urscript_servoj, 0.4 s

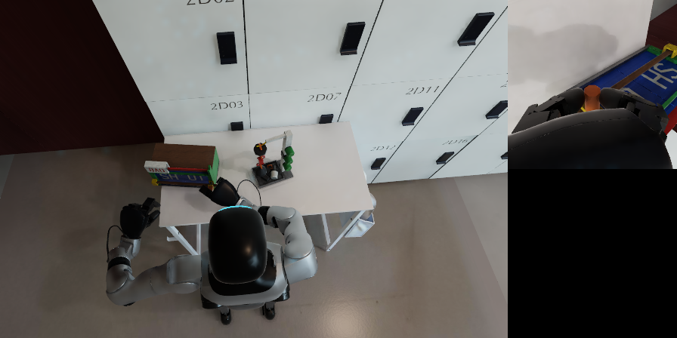R joints -52 -8 92 37 -30 21 -56, 319 117 66, 47 53 -70, 11 75 65, 15, tips -14 74 125, -14 98 123, -50 44 58. L joints 10 68 -20 26 32 -40 70, 246 287 128, 63 -46 -62, 54 -31 78, 16, tips 8 71 122, 9 94 127, 46 41 54. Camera -126 -34 1085, 46 -1 -89, -7 -100 -2
servoj([-0.9147, -0.1379, 1.6121, 0.6487, -0.5190, 0.3638, -0.9695]) # right
rq_move(215) # right
set_thumb([-0.014, 0.074, 0.125]) # right
set_index([-0.014, 0.098, 0.123]) # right
set_middle([-0.050, 0.044, 0.058]) # right
servoj([0.1708, 1.1921, -0.3430, 0.4552, 0.5511, -0.6915, 1.2304]) # left
rq_move(211) # left
set_thumb([0.008, 0.071, 0.122]) # left
set_index([0.009, 0.094, 0.127]) # left
set_middle([0.046, 0.041, 0.054]) # left

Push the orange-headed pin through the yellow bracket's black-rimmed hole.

servoj([-0.9149, -0.1356, 1.6121, 0.6532, -0.5173, 0.3609, -0.9705]) # right
rq_move(172) # right
rq_move(196) # left
set_thumb([0.007, 0.072, 0.122]) # left
